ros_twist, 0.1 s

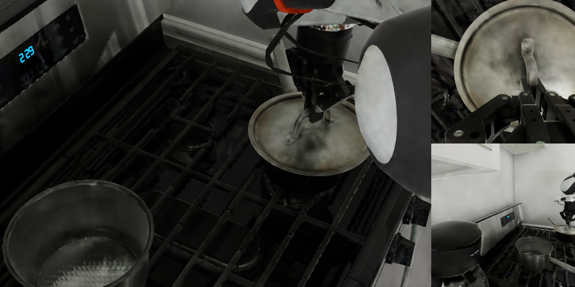R 480 -460 159, 1 -1 -100, -94 34 -1, 10. Camera 117 216 801, 46 -56 -68, -77 -63 0

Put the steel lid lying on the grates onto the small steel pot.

twist: {linear: {x: 0.000, y: 0.000, z: 0.000}, angular: {x: 0.00, y: 0.00, z: 0.00}}
gripper: {position: 0.000}
